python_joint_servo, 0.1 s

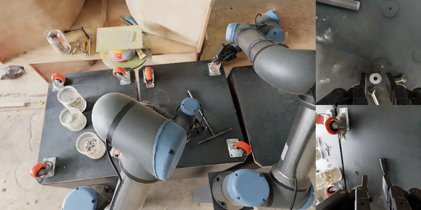R joints -99 -129 -82 -80 132 -22, 620 -342 200, -15 70 -70, -1 -71 -70, 24. L joints -128 -125 -120 -25 90 111, 322 -139 19, 0 0 -100, -50 86 0, 31. Camera -16 11 1074, 43 -3 -90, -10 -100 -2
right.servo_j([-1.735, -2.244, -1.438, -1.394, 2.298, -0.381])
right.gripper.move(0.024)
left.servo_j([-2.238, -2.184, -2.089, -0.440, 1.566, 1.937])
left.gripper.move(0.031)

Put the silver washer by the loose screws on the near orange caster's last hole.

right.gripper.move(0.025)
left.servo_j([-2.238, -2.198, -2.089, -0.426, 1.566, 1.937])
